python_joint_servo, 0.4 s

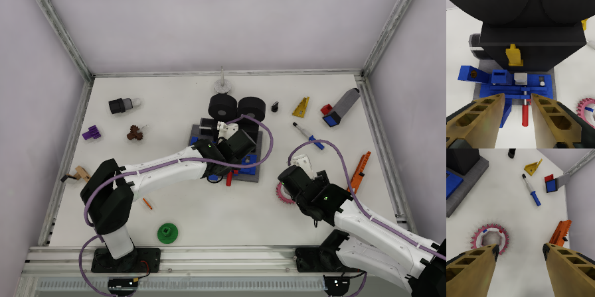R joints 43 51 31 -43 38 16, 214 -245 112, 67 -21 -71, 15 -90 41, 63. L joints -57 101 76 -38 -29 -41, 300 3 135, 62 -6 -78, -13 -99 -3, 39. Camera -159 -4 966, 49 2 -87, 0 -100 -2
right.servo_j([0.751, 0.895, 0.542, -0.757, 0.665, 0.278])
right.gripper.move(0.063)
left.servo_j([-0.987, 1.760, 1.332, -0.669, -0.508, -0.710])
left.gripper.move(0.039)

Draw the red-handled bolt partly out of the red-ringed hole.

right.servo_j([0.447, 0.863, 0.546, -0.764, 0.447, 0.186])
left.servo_j([-1.114, 1.830, 1.515, -1.056, -0.725, -0.896])
left.gripper.move(0.038)
